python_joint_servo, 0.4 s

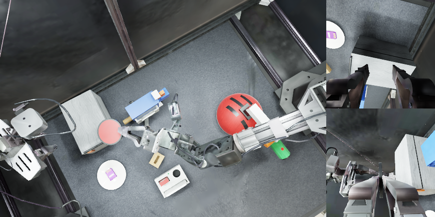R joints -6 31 2 65 -50 31, 222 127 194, 77 63 -9, 4 -19 -98, 5. L joints 69 -12 22 -11 70 56, 296 314 192, 5 -25 -97, 98 22 0, 36. Camera 131 52 753, 15 -8 -99, -51 -86 0
right.servo_j([-0.109, 0.550, 0.032, 1.142, -0.874, 0.547])
right.gripper.move(0.005)
left.servo_j([1.207, -0.210, 0.379, -0.199, 1.216, 0.981])
left.gripper.move(0.036)

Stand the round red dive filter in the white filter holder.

right.servo_j([-0.195, 0.372, 0.195, 0.959, -0.594, 0.402])
right.gripper.move(0.000)
